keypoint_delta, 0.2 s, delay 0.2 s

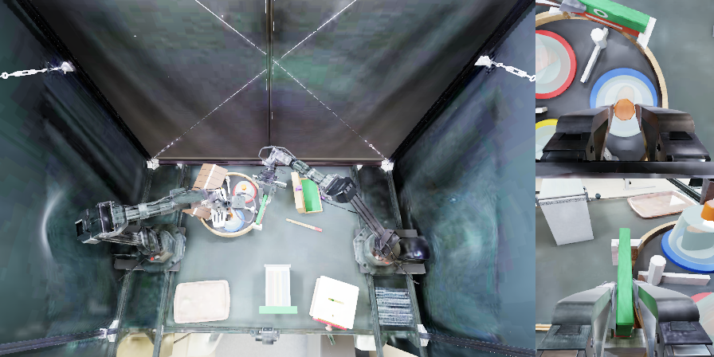R -22 1118 400, -26 42 -87, -96 -1 29, 14. L -159 1082 334, 32 95 1, 6 -1 -100, 21. Camera 1245, 0 91 42, 100 0 0

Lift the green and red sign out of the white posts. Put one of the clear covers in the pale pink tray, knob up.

R500489499489500504515502496 L485455471503500514506499488
